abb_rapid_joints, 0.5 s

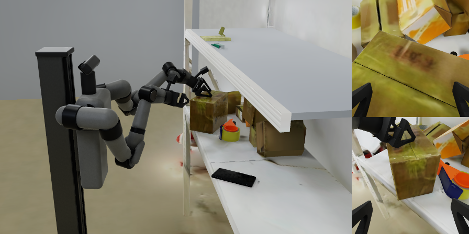R joints 1 -25 -63 -131 -6 85 7, 402 248 215, 58 75 -33, 79 -62 -1, 90. L joints -8 48 42 -118 38 75 -26, 556 476 180, 84 0 -54, -1 -100 -2, 89. Torso joints 419. Base. Camera 428 -1640 814, -2 94 -34, 100 2 0
T_ROB_R: MoveAbsJ [1.0,-25.2,-63.2,-131.4,-5.6,84.5,7.4], vmax, fine, tool0;
T_ROB_R: g_MoveTo 89.5;
T_ROB_L: MoveAbsJ [-7.9,48.3,41.6,-117.9,38.2,74.8,-25.7], vmax, fine, tool0;
T_ROB_L: g_MoveTo 89.1;
Set_torso [419.2];
Set_base [0.0,0.0,0.0];

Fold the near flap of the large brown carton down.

T_ROB_R: g_MoveTo 89.3;
T_ROB_L: MoveAbsJ [-6.8,44.7,43.0,-123.6,39.0,78.9,-22.6], vmax, fine, tool0;
T_ROB_L: g_MoveTo 89.4;
